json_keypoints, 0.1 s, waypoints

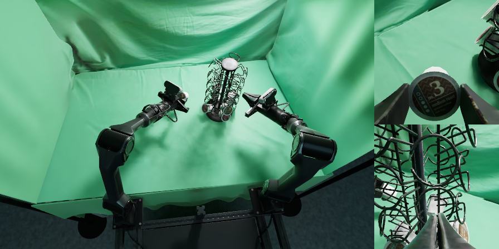R 392 -243 206, 77 62 -15, 62 -78 -1, 0. L 469 36 122, 69 -53 -49, -63 -78 -4, 49. Camera -163 46 991, 48 -3 -87, -8 -100 -1
{"right": {"points": [299.1, -317.0, 224.5, 385.6, -235.2, 206.5, 398.1, -250.8, 206.2]}, "left": {"points": [386.4, 99.6, 180.6, 447.8, 9.4, 120.0, 490.8, 62.8, 123.0]}}

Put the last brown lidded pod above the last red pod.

{"right": {"points": [300.0, -318.1, 224.4, 385.5, -235.3, 206.1, 398.1, -250.8, 205.8]}, "left": {"points": [379.7, 95.9, 176.9, 431.1, -7.3, 131.3, 477.9, 34.7, 132.1]}}
